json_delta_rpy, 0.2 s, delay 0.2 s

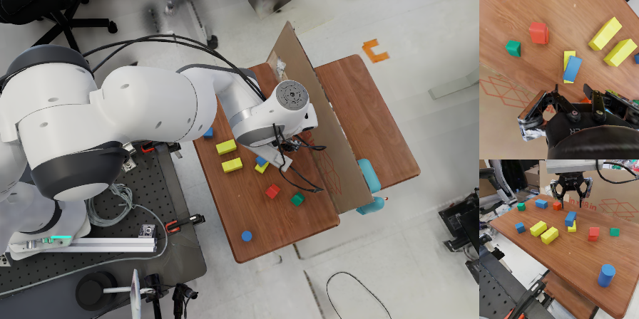R 648 14 63, 0 0 -100, -63 78 0, 64. Camera 447 -238 1029, 8 24 -97, 95 -31 0

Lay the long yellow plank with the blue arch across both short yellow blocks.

{"arm": {"position": {"x": -0.8, "y": -0.6, "z": -14.4}, "grip": 0.73}}
